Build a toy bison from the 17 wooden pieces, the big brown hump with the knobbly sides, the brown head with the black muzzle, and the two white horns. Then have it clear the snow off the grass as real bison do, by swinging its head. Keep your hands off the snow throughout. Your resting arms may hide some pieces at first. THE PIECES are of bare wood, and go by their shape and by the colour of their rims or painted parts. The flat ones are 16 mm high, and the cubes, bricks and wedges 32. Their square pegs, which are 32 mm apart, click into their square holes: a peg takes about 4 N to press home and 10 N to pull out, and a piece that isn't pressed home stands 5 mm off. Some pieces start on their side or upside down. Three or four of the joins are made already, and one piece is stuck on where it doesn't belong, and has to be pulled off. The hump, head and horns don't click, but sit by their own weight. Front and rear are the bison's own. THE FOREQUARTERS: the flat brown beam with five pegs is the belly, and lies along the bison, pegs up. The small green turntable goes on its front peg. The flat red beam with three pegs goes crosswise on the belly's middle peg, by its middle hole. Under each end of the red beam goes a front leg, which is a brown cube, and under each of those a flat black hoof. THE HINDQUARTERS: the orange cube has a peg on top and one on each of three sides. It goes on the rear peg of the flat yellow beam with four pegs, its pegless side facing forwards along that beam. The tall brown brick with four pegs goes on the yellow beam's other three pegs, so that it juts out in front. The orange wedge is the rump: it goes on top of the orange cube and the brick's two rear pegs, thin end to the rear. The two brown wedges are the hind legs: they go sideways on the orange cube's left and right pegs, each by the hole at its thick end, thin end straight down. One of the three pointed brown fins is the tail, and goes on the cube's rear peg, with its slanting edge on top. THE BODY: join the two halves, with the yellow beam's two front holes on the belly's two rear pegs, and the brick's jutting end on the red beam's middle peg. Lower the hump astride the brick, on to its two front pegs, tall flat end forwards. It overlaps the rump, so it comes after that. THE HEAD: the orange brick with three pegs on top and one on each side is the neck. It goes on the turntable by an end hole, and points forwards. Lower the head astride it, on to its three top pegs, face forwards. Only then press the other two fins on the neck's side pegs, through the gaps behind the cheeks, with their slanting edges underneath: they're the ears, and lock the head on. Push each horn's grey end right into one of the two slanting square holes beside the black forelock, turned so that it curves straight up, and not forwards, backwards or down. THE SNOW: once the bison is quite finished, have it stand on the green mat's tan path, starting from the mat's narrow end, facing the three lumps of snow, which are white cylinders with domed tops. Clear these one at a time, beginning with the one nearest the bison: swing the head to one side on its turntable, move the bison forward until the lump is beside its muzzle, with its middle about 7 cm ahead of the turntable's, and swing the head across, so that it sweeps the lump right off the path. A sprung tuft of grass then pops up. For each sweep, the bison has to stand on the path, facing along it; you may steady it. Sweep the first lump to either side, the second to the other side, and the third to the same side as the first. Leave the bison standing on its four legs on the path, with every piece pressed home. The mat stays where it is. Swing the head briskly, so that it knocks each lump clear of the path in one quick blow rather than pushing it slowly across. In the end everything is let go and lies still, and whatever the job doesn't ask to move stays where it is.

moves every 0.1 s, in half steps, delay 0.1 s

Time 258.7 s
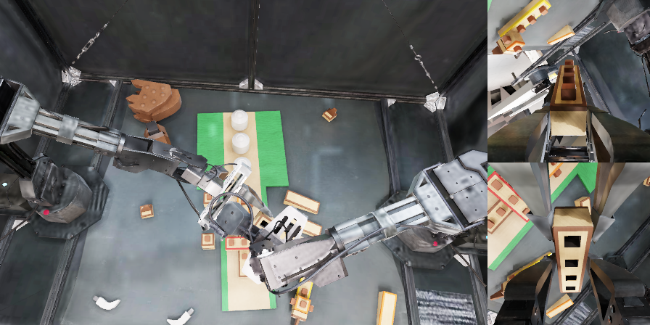C564 R526669294517587546558453567031 L517669295581535454442546432031

R498482503500502507490 L495518492
R498482503500502507490 L495518492
R498482503500502507490 L495518492
R498482503500504507490 L495518492
R498482503500504507490 L495518492
R498482503500504507490 L495518492
R497482505500502507490 L495518492
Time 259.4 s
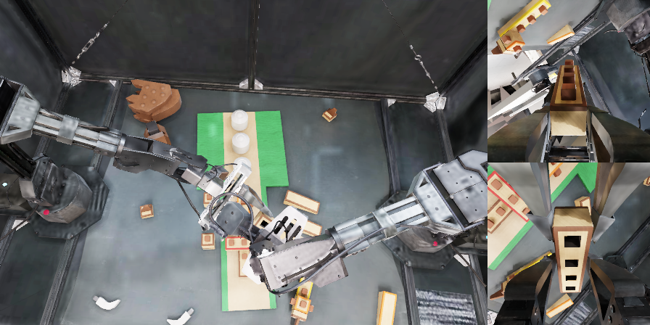C564 R526669294518587546558453567031 L517669294581535454442545432031

R497480505500502507490 L496514495
R497482505501502506490 L496514495
R497482505501502506490 L496512495
R496480507503502507490 L496512495
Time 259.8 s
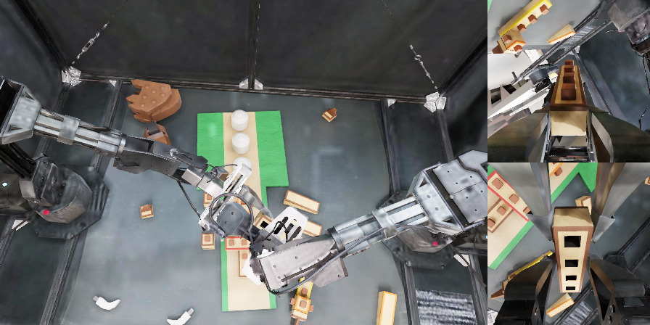C564 R526670294518587546558453567031 L517669294581535453442545432031

R496478507502502508490 L496510495
R497478505500502507490 L496510495
R499478506501502506490 L496510495
R499478506500502507490 L496510495
R497478505500502507490 L496510495
R497478508503502507490 L496510495
R497478508501502506490 L498510496
R499478506500502507490 L498508496
R497478508503502507490 L498508496
R497476508502502508490 L498506496
R497478508502502508490 L498506496
R497478508503502507490 L498506496
R497476508503502507490 L498506496
R497476508503502507490 L498506496
R497476508502502508490 L498506496
R497476508502502508490 L498506496
R497476508503502507490 L498504499
R497474508503502507490 L498502496
R497474508502502508490
R497474508502502508490 L498502496
R497474508503502507490
R497474508503502507490
R497474508502502508490
R497474508502502508490 L497504498
R497474508501502506490
R497474508503502507490
R497474508502502508519
R497474508500502507519
